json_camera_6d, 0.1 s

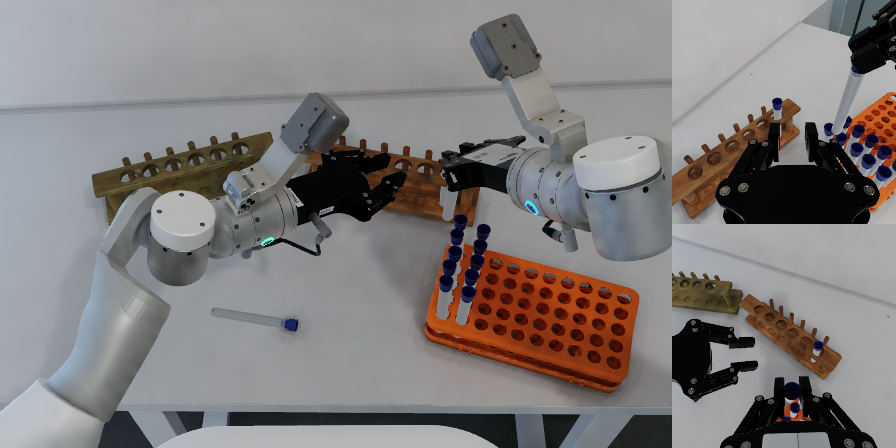R 127 -71 805, -32 -20 92, 90 -38 23, 14. L 58 -59 862, 80 -29 52, 55 69 -47, 23. Camera 878, -3 -56 -83
{"right": {"position": [0.127, -0.071, 0.805], "rotation": [-0.305, -0.902, -0.306, 0.895, -0.381, 0.231], "gripper": 0.014}, "left": {"position": [0.058, -0.059, 0.862], "rotation": [0.221, -0.664, -0.714, 0.552, 0.689, -0.470], "gripper": 0.023}}

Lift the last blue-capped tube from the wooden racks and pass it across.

{"right": {"position": [0.159, -0.067, 0.804], "rotation": [-0.305, -0.902, -0.305, 0.897, -0.380, 0.227], "gripper": 0.000}, "left": {"position": [0.075, -0.053, 0.892], "rotation": [0.202, -0.684, -0.701, 0.608, 0.648, -0.458], "gripper": 0.023}}
